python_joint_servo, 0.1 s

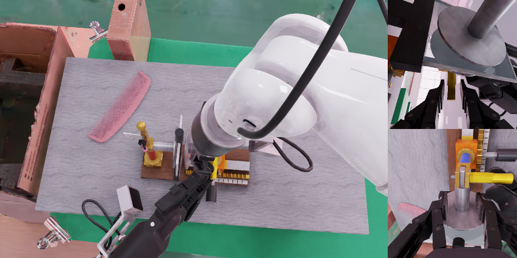R joints -45 85 75 69 -69 -72 -120, 443 14 298, 13 17 -98, -99 2 -13, 40. L joints 152 -64 -108 -59 -39 68 -3, 401 -14 293, 76 -61 22, 0 34 94, 24. Camera 232 3 990, 34 3 -94, 8 -100 0
right.servo_j([-0.789, 1.482, 1.303, 1.202, -1.206, -1.263, -2.088])
right.gripper.move(0.040)
left.servo_j([2.651, -1.109, -1.876, -1.036, -0.676, 1.183, -0.046])
left.gripper.move(0.024)

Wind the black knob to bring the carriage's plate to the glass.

right.servo_j([-0.770, 1.479, 1.313, 1.197, -1.191, -1.285, -2.095])
left.servo_j([2.675, -1.103, -1.873, -1.055, -0.673, 1.191, -0.027])
